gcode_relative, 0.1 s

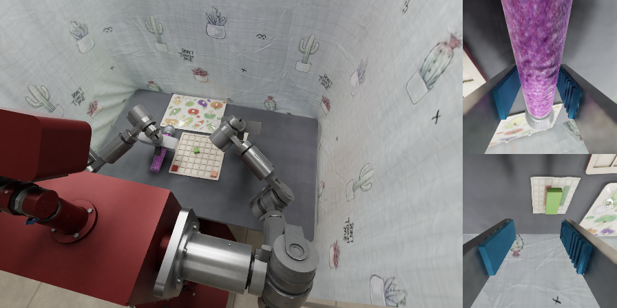R 558 -186 117, 58 -1 -82, 0 100 -1, 49. L 438 158 30, 33 26 -91, -4 97 26, 37. Camera -36 -268 910, 49 11 -86, 22 -97 0

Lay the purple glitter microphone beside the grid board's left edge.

T1 G91 G1 X0.0 Y0.0 Z0.0 A0.0 B0.0 C0.0 S48.6
T2 G91 G1 X0.4 Y0.1 Z0.3 A0.0 B0.0 C0.0 S25.7
